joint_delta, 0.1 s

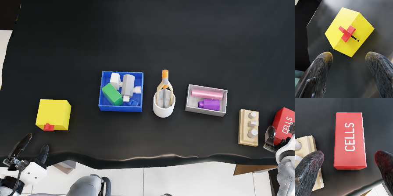R joints -18 -53 -2 25 47 39 3, 342 -370 64, 73 -16 -66, -23 -97 -2, 64. L joints 32 63 -35 -8 0 -13 45, 170 257 54, 94 2 -34, -24 -66 -71, 41. Camera 91 -61 740, 37 9 -92, 24 -97 0

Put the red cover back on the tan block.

R386545569721415396581501 L500500500500500500500499
